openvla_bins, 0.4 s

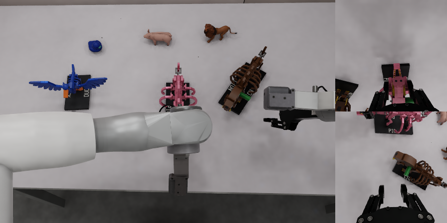R 244 1 723, -45 6 89, 5 -99 9, 32. L 29 51 816, 1 5 100, -100 2 0, 35. Camera 848, -1 -41 -91

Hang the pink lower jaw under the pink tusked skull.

128 128 128 128 128 128 116 128 125 122 130 128 129 0
